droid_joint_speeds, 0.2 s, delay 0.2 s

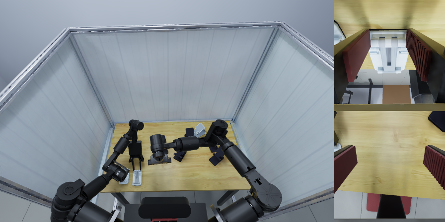R joints 1 90 31 -84 65 108 94, 323 40 193, 30 3 -95, 9 -100 0, 78. L joints 26 102 -96 -50 -31 133 -48, 351 220 29, -58 -2 -81, 4 -100 0, 43. Camera -126 -11 1244, 65 0 -76, -2 -100 -1

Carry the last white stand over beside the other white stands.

[0.00, 0.00, 0.00, 0.00, 0.00, 0.00, 0.00, 0.07, -0.01, 0.00, 0.00, 0.03, 0.00, 0.00, 0.01, 0.27]
